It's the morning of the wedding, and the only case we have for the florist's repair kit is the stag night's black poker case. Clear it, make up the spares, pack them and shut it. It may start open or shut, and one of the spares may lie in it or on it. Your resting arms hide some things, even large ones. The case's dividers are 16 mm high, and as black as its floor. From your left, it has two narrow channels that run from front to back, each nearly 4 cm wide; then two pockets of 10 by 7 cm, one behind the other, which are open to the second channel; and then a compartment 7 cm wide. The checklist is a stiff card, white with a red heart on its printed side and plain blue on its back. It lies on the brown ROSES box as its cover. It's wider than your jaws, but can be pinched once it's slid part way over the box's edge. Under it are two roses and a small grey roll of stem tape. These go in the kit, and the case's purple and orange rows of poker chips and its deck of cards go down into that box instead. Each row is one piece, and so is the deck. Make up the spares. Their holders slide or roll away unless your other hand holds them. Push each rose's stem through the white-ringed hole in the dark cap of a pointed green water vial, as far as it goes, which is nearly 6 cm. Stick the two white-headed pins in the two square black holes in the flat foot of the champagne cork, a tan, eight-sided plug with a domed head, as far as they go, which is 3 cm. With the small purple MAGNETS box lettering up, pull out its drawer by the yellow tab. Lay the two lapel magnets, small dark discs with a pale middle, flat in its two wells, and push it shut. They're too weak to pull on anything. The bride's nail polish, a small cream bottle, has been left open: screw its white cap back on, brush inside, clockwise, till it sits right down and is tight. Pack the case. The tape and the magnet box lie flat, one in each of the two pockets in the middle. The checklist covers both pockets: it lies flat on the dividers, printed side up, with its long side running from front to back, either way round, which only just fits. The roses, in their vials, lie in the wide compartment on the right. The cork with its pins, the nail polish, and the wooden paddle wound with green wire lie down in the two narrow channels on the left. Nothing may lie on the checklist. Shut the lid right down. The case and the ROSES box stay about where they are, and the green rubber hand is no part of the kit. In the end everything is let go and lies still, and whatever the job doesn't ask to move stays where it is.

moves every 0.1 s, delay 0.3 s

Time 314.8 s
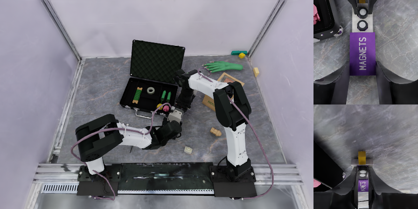C560 R521714360499600496587499450015 L510713340539558571587501451038

hold
R500500500500500500514
R500500500500500500513
R500500500500500500512
hold
hold
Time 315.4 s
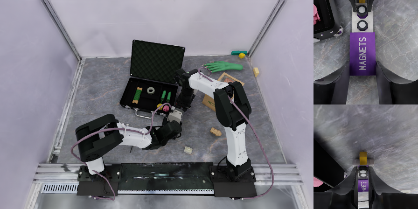C560 R521714360498600496587499450026 L510713340539558571587501451038

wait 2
R500496500
R500492500
R503489506
R507488509499499500500
R508490506
R509500502496499499500
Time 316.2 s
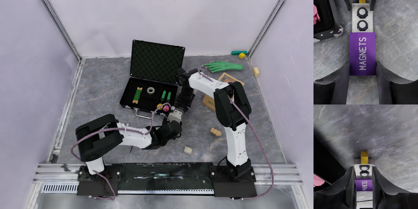C560 R521713361498600497587501450027 L510713340539558571587501451038

R508508496495499499500
R506511495495499499500
R505511497497500500500
R503508498
R502508497
